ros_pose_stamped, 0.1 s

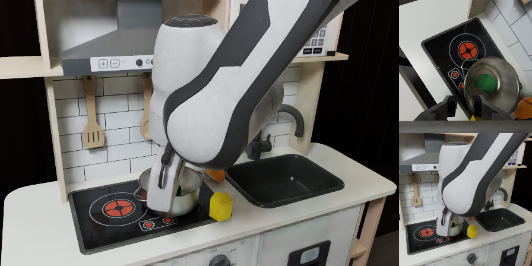R 374 172 77, 21 0 -98, 83 -53 18, 22. Camera -114 359 399, 83 -40 -39, -42 -91 5
pose: {position: {x: 0.3741, y: 0.1724, z: 0.0766}, orientation: {x: 0.871, y: 0.480, z: 0.092, w: 0.050}}
gripper: {position: 0.0222}

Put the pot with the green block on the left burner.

pose: {position: {x: 0.3895, y: 0.1835, z: 0.0529}, orientation: {x: 0.879, y: 0.466, z: 0.087, w: 0.053}}
gripper: {position: 0.0241}
